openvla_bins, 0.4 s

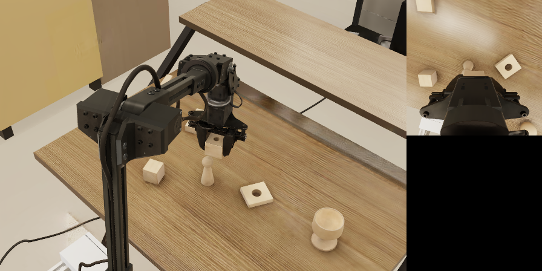R 22 14 913, -1 74 67, 93 25 -27, 31. Camera 722, 0 -74 -67

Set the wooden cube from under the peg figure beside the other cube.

90 116 147 126 127 130 94
